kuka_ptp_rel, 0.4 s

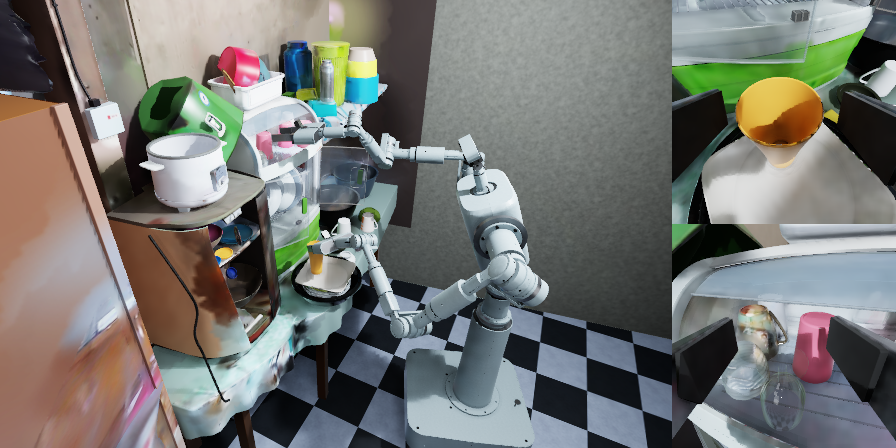R joints 19 81 49 -77 3 78 40, 891 -205 695, 98 -13 -12, -13 -99 0, 75. L joints -147 -99 145 -89 -11 58 -17, 723 -102 243, 56 -64 -53, -74 -67 2, 88. Base. Camera 462 1326 1238, 11 -85 -52, -99 -13 0

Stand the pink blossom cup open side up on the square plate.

R: GRIP(75.3)
L: PTP_REL {A1 2.49, A2 -0.05, A3 -1.34, A4 -3.01, A5 2.48, A6 -1.31, A7 -11.76}
L: GRIP(88.0)
